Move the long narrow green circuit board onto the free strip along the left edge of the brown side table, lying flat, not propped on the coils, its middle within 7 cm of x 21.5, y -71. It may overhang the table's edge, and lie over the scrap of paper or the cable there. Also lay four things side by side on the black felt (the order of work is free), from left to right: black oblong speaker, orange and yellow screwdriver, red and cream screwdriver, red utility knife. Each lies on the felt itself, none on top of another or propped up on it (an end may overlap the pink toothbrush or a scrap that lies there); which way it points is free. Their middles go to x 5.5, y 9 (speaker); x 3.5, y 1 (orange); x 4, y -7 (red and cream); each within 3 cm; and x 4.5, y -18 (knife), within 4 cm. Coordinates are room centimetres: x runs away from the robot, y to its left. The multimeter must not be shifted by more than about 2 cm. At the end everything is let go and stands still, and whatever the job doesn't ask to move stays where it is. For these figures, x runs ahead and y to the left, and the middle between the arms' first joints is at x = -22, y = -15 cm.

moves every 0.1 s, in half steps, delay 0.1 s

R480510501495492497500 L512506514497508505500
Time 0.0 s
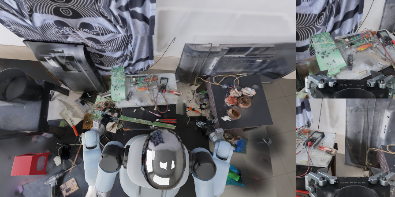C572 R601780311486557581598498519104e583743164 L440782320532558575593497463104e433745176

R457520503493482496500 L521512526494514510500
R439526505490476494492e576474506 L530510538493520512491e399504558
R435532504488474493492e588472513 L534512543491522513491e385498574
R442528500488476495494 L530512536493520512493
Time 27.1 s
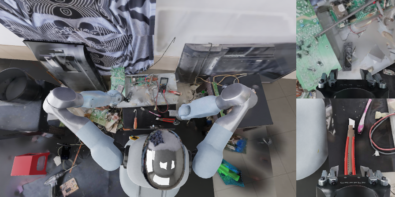C572 R554820306491600501507499600054e606666306 L457811349515595527592496461055e400669299

R468530502 L519514543500504500490
R463536501e455532534 L520518548500504500490
R469536502e456528530 L517524541500504500490
R480532501 L509528529500502500495e514530521
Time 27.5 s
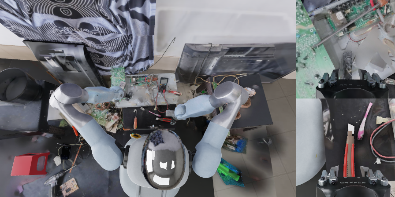C572 R548826307491600501507499600054e601671310 L461814358516595526591496458045e405671304

R489528499 L506532515e506532515
R491526498 L505532511
R496526499 L504532509
R496526499 L504532509
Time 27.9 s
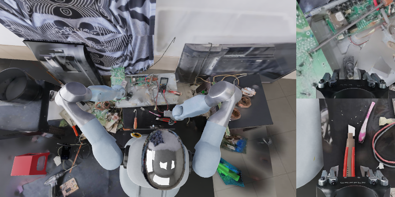C572 R547831307491600501507500600054e598676313 L462820361516595526591496458043e407676308

R496516499500500500460 L503520505500500500460
R497506497500500500460 L502508500500500500460
R497502497500500502460 L502500500500500500470
R499502496498500500470 L502500500500500500475
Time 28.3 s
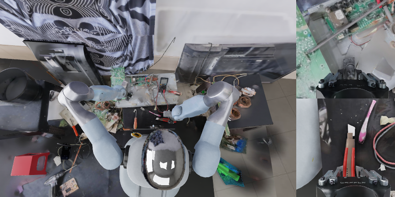C572 R546833307491600502507499600031e597678314 L462823361516595526591496458027e409678309

R499502496498500500470 L502500500500500500475
R499502496500500500470 L502500500500500500475
R499490496 L504492499
R499480496 L505482497
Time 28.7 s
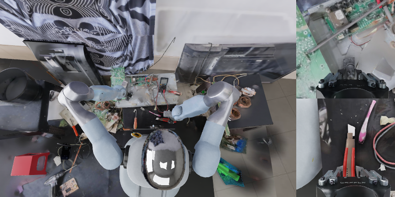C572 R546833307491600502507499600031e598677313 L462823361516595526591496458027e408677309

R500464498 L507464496
R498454500 L506450499
R496470501 L505456497e475484475
R498490500 L501468496e476492477
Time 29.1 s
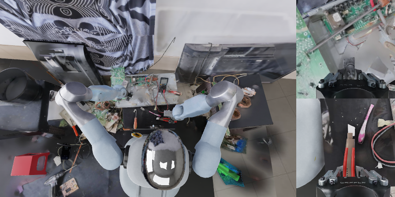C572 R546826307491600502507499600031e599673312 L463816359516595525591496458027e406674307

L503474497
Re490492502 L502476501
Re488492503 L503480503
L500482502
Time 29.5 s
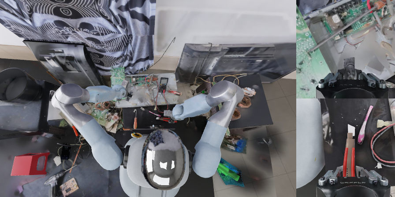C572 R546826307491600501507499600031e598672312 L464813358516595525591496458027e404673304

L500484502
L500484502
L499486502
L499490502
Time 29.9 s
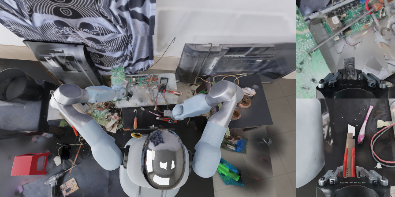C572 R546826307491600502507499600031e598671312 L464811357516595526590496458027e403672303

L497494503
L497494503
L497494505
L499494504
L499496504
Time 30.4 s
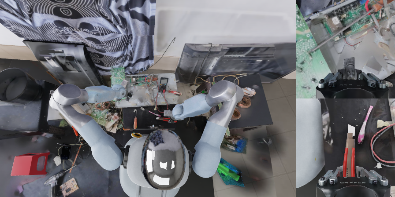C572 R546826307491600501507499600031e597671312 L464810357516595526591496458027e403672302

hold
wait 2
R495500497498508500490 L499502488500498500490
R490500494500518500490 L496506476498494500490
R484500494500526500490 L497510457496490499490
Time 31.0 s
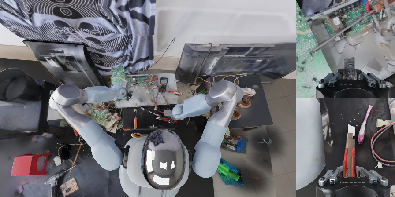C572 R546826307491600502514499599031e598672312 L463810355515595526592496460027e402672302

R480500486499530502490 L498510451496490499490
R477500491500532502490 L496512443494490500490
R478502487500534500490e499520504 L496512443494488500490e474520480
R478502487500534500490e495520505 L498512445494488500490e474524478
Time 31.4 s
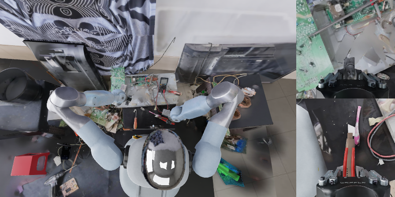C572 R542826305491600504538499592031e601677312 L461812346513596525595496468027e399673299

R478502487500532500490 L504516441493488498490
R476500487499534502490 L502514442493490498490
R477500489499536502490 L497516439493490498490
R479500491500536500490 L495516439493488498490
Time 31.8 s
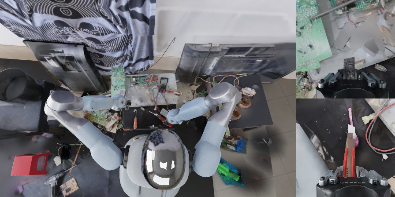C572 R538826303493600506561499579031e601682313 L461813337512597523597493477027e395677295

R479502489500536500490 L496516437492488500490
R476502487500536502490e512544499 L497516439494490500490
R476500487500536502490e514546497 L499516438493490498490e478526477
R478500485499536502490 L495518439492490500490e478530479
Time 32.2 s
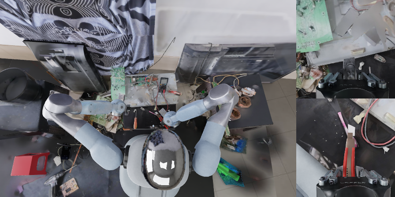C572 R534826301495600509580499560031e602689313 L459816326511597520599492485027e392679292

R476500487499536502490 L499518447494490500490
R479502489500536500490 L501520456495492497490
R479502489500534500490 L500524459496494499490
R477502489498534500490e503548497 L499530465
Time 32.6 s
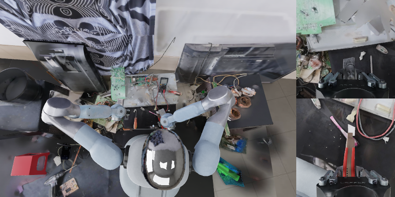C572 R530826299497600510593499536031e602696313 L459819318510598519599491492027e389683290

R479502491500534500490e506552492 L500534469496498499490
R479502491500536502490 L500536477
R478500487499534502490 L498536484
R477500489500534500490 L499534486
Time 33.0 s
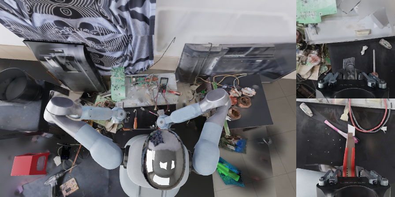C572 R527826297499599510599499511031e602706312 L459825315510598518599491493027e390687292

R477502491500532500490e501560487 L499530486
R483514492498520500490e508560483 L499524490e501522504
R492524494499512502490 L502516491e500518500
R498522499500508500490 L500512494
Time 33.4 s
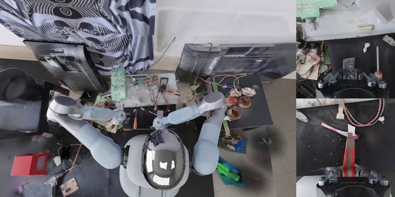C572 R523828296501599510600500495031e601714311 L459829314510598517599491493027e391689293

R500518498 L500510494
R500516498 L501510496
R500516500e506520490 L503508495
R500514500e506520490 L503508495
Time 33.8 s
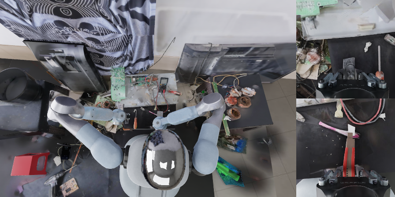C572 R523831296501599510600499493031e601717310 L458831314510598517599491494027e391691294

R501514498 L505508495
R500512500 L503508495
R500506500500500500520 L503506495500500500521
R500500500500500500520 L503502495500500500521
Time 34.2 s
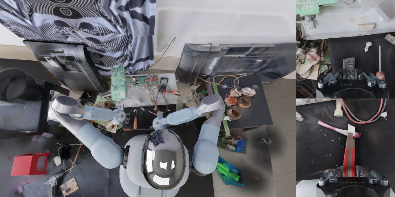C572 R523833296501599510600499493032e601719309 L458831314510598518599491494028e392691294

R500500500500500500517 L503502495498502500517
R500500500500500500505 L503502495498502500505
hold
L501502496
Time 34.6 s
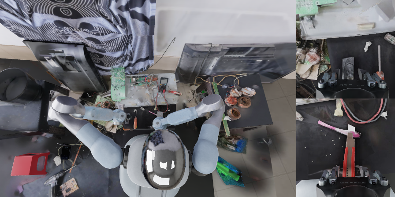C572 R523833296501600510600499493049e601719309 L459831314510598517599491493046e392691294

L501502496
hold
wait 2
R502480500 L500494498
R502460500 L499486496
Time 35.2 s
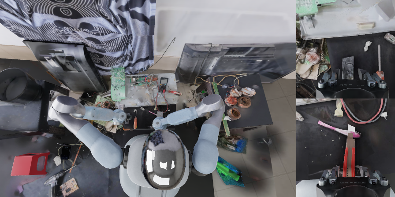C572 R523832295502600510600499493049e602718309 L459832313510598517599491493046e391691294

R502440508500496502500 L498478499
R505430513500494502500 L496472501
R505454511 L497480505
R515468525502486500500 L499480504
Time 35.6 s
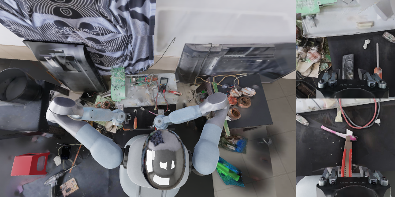C572 R524821297500599510600500495049e606711309 L459828312510598516599491493046e390689292

R531468542502474500500 L496476501
R527474541502482500500e539466484 L499480502
R528476538502480500500e538470480 L499480502
R530472546502472501500 L495478503e482496471
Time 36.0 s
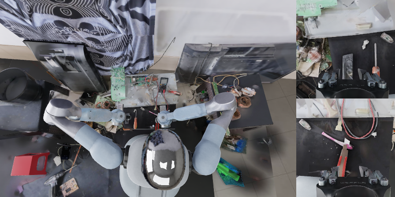C572 R529816304499600510599500513049e613704306 L458824311510598516599491493046e388688288

R530474546504480499500 L497480503e482498471
R532476544502478500500 L496478507504500499500
R536476551502470500500 L492474508504502499500
R535480547504482499500e534478473 L491480506
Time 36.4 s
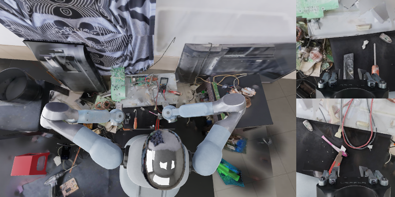C572 R536810313497599511595499532049e620696302 L457820311510598517599491492046e385687283

R532482544502480500500e531482474 L490480509504502499506
R536482551500472500500 L486476510504504499506
R533486547502482500500 L490480509504502499505
R534490545502480500500 L488480511506504499506
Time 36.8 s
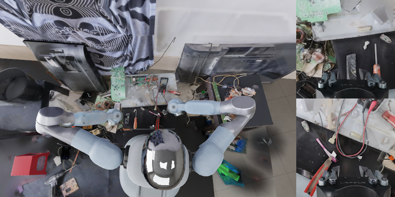C572 R542807322495599511588499547049e625691297 L454817312511598518599491490052e381686276

R537490550502470500500e511456487 L482478509506506499505
R534492545502482500500e499448496 L486482510
R536494545501480498500 L486480512504502499506
R540498552501470498500 L481476513506506499505
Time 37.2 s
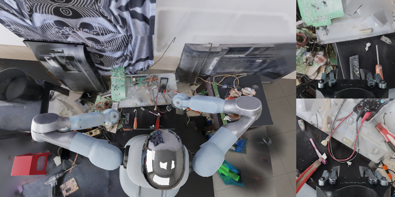C572 R548806330492599510577500563049e626683295 L451814313511597520599492486058e378687267

R536496546503482497500 L486482512505502497500e483516440
R538498546503482497506e477448506 L486482512505502497506
R539502550500470500506e477454506 L483476513506506499506
R536498546501480498500 L486480512
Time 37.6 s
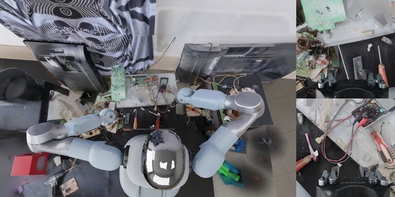C572 R555806339490599510563499578054e622672297 L446810314513597522598491482065e375690254

R538498546503482497500 L489480513505502497506
R537500550502470500500e470466512 L483476515506506499505
R534500545502482500500e463458516 L487480514506502499500
R536498546503482497500 L489480515505502497506
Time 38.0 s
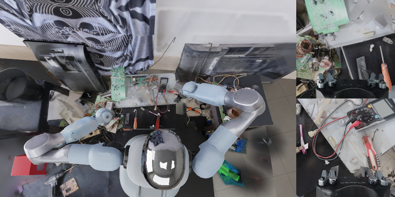C572 R561806348489599510551497586055e618667298 L443807315514596524597491479071e374696242

R534500543502476500500 L486480512505504497505
R534498545502480500500 L484480517506502499500
R521498528501490498500e465476515 L491486513e499492490
R516498523501492498505e463476516 L493492504502502500505e500488494
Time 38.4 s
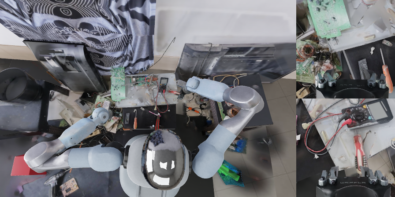C572 R566806355488599508538497592055e614664300 L441804317515595526597491476075e374700234

R518498524501488498505 L492494500502502500505
R521498526502490500500 L490494502
R515498519500492500500 L494494501502502500500
R512502514500494500500 L494496501
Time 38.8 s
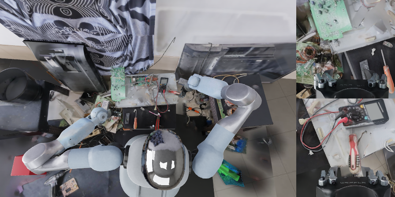C572 R569806359487599508531496595059e610662302 L439802318516595528596491474080e374698233

R509502512500494500500 L494498500
R508502508500494500500e487496505 L494498500
R509500510500494500500 L494496500
R509498510500494498500 L496496499500502500500
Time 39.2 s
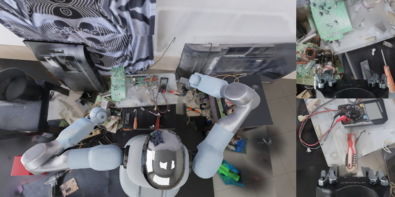C572 R570806360487599507527497596059e608662303 L438802318516595528596491474080e374696233

R507498513 L496498501
R503498505
hold
hold
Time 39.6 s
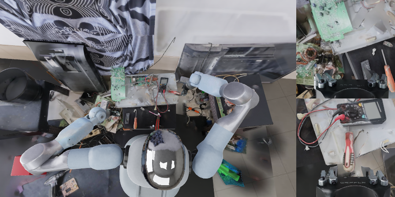C572 R571806362487599507525496597059e607663304 L438801318516595528596491473080e374695233

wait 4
R491514504
R482528509
R471544509500498502500
R469550510
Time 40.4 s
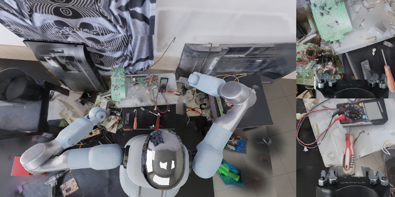C572 R568811363487599508524496597059e605666306 L438801318517595528596491473080e374695233

R479546507
R487538505
R493532504
R492532502e504534507
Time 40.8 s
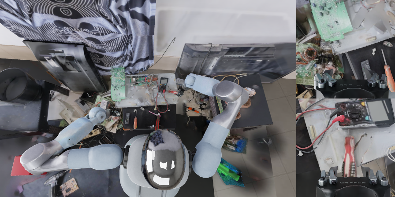C572 R566819364487599508524496597059e603672310 L438801318517595528596491473080e374695233

R494520501500500500460e507524502
R498508500500500500460
R499500502500500500460
R500500500500500500469
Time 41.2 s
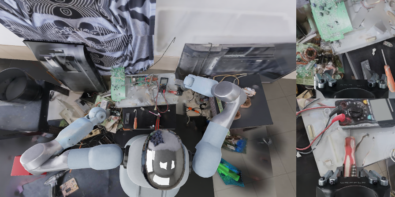C572 R565821365487599507524496597032e603675310 L438801318516595528596491473080e374695233

R500500500500500500469
R498500500500500500469
R510500498
R521500495
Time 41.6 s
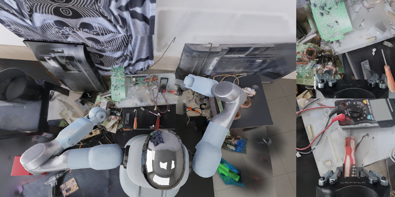C572 R565821365487599508523496597032e604675310 L438801318517595528596491473080e374695233

R535500491
R545498489
R547496488
R545496489
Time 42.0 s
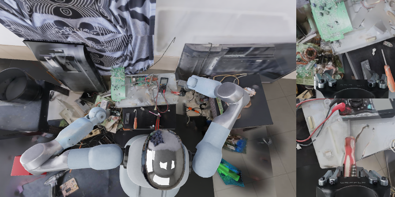C572 R573821363487599507524496597032e608674307 L438801318517595528596491473080e374695233

R537482491e533490477
R533468492e534482473
R520446499
R514432499
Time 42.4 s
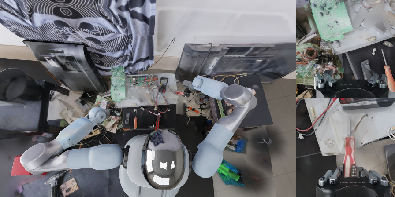C572 R580816361487599507524496597032e613671303 L438801318516595528596491473080e374695233

R510456499
R504486499
R501502496
hold
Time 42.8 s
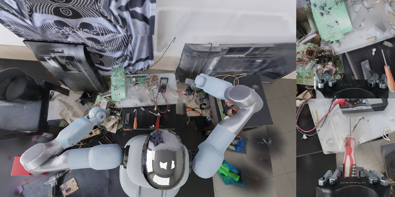C572 R581810361487599508524496597032e615667301 L438801318516595528596491473080e374695233

hold
R482500484498510500490
R461498469498520500490
R440496457499522502490
R435494455499524504490
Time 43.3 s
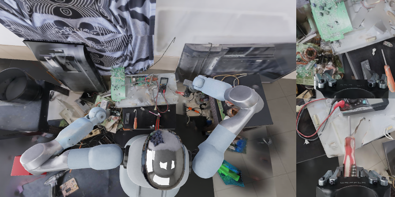C572 R575810356488599508536496593032e616666300 L438801318516595528596491473080e374695233

R439496455497522505490
R439496455497522503490
R437498456497524503490e484490508
R439500454497522505490e474484513
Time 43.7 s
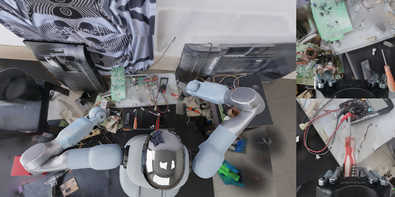C572 R563810347487599508553500585032e616667299 L438801318516595528596491473080e374695233

R444500458499522502490
R443500455498524500490
R441502455497522503490e469492518
R441504453497522503490e460488522
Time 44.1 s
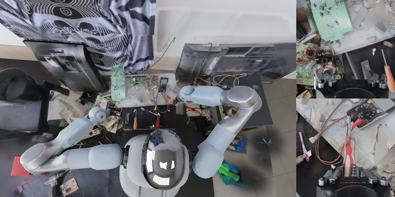C572 R551810338487599509568502573032e612666302 L438801318516595528596491473080e374695233

R446504458498524500490
R446502458499520502490
R444506456499522502490
R441506455497526503490
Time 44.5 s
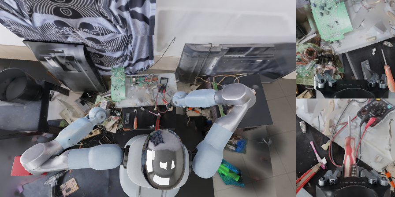C572 R542811331489599511581502559032e606667306 L438801318516595528596491473080e374695233

R444506456497520503490
R447508460499522502490
R441510455499526502490
R446510456497522503490
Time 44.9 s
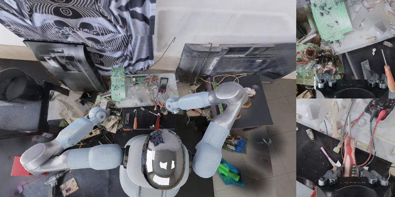C572 R531812323490599512590504543032e602672310 L438801318516595528596491473080e374695233

R446510458497522503490e494558516
R444510458497526503490e500576515
R446510456495522505490
R446510458497522505490
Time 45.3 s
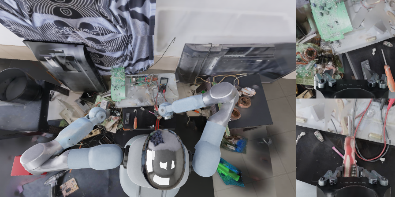C572 R521815315490599512596507526032e599684314 L438801318516595528596491473080e374695233

R442510457499528502490e488590509
R446510456497522503490e497602503
R443512455495524505490
R444512458497526503490
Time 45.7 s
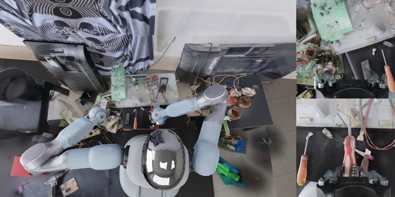C572 R511817307491599513599508507032e596700315 L438801318516595528596491473080e374695233

R449512461497520503490e478590495
R457524468499516502490e486604485
R458534465497516503490
R466526471499508502490
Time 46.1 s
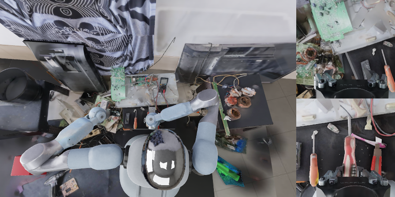C572 R501821300491599512599510494032e591715314 L438801318516595528596491473080e374695233

R478526487e490558484
R487530489e497560480
R488530485
R488522493
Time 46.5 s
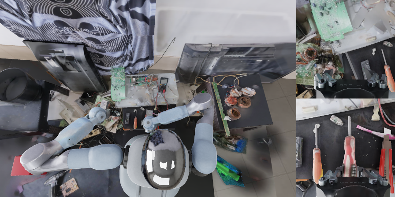C572 R498826297491599513599510493032e588725312 L438801318516595528596491473080e374695233

R490518494
R495516495e498524490
R497514497e501524489
R499512496
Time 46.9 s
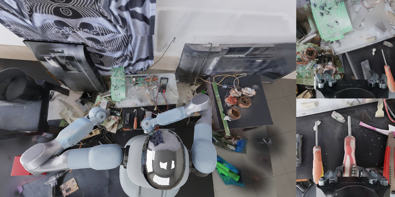C572 R496830296491599513599510493032e586728311 L438801318517595528596491473080e374695233

R498512500
R498512500
R498510499
R498504499498500500521
